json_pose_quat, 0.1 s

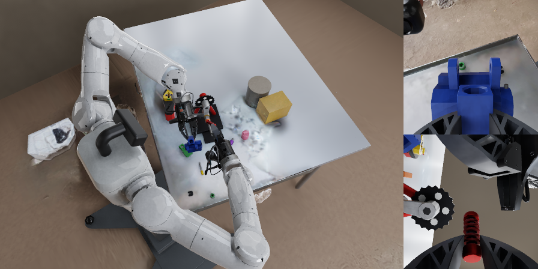R 386 -7 255, 27 96 -2, -18 6 98, 15. L 286 28 214, -23 -68 -70, -85 49 -19, 25. Camera -6 -449 1199, 30 41 -86, 81 -59 0
{"right": {"position": [0.386, -0.007, 0.255], "rotation": [0.160, 0.029, 0.712, 0.683], "gripper": 0.015}, "left": {"position": [0.286, 0.028, 0.214], "rotation": [0.281, 0.431, -0.815, 0.267], "gripper": 0.025}}

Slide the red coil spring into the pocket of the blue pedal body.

{"right": {"position": [0.380, -0.007, 0.265], "rotation": [0.172, 0.003, 0.709, 0.684], "gripper": 0.000}, "left": {"position": [0.285, 0.032, 0.214], "rotation": [0.291, 0.446, -0.799, 0.280], "gripper": 0.000}}
